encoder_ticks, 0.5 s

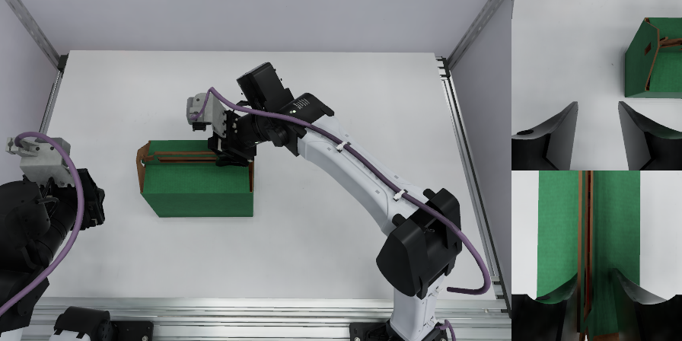R joints 38 115 106 -43 -37 -42, 343 66 194, 0 77 -63, 100 2 3, 31. L joints -7 39 49 -41 -9 -5, 236 300 234, 85 3 -53, 4 -100 0, 40. Camera 1 -7 860, 42 0 -91, 1 -100 0
2477,3362,3255,1555,1622,1571,31,1965,2493,2607,1578,1951,1996,40

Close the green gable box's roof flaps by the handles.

2477,3348,3213,1568,1622,1581,31,1965,2493,2607,1578,1951,1996,40
